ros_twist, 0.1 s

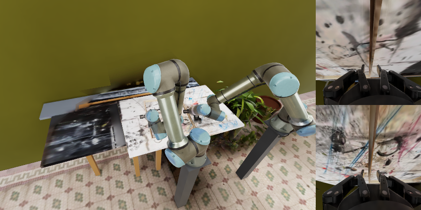R 368 229 34, 70 -10 -71, 17 99 3, 46. L 426 558 35, 70 -9 -71, 16 99 3, 45. Camera -430 807 929, 70 -27 -66, -35 -94 1

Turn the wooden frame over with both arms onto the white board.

right_twist: {linear: {x: -0.011, y: 0.004, z: 0.198}, angular: {x: 0.00, y: 0.00, z: 0.00}}
right_gripper: {position: 0.046}
left_twist: {linear: {x: -0.010, y: -0.001, z: 0.198}, angular: {x: 0.00, y: 0.00, z: 0.00}}
left_gripper: {position: 0.046}
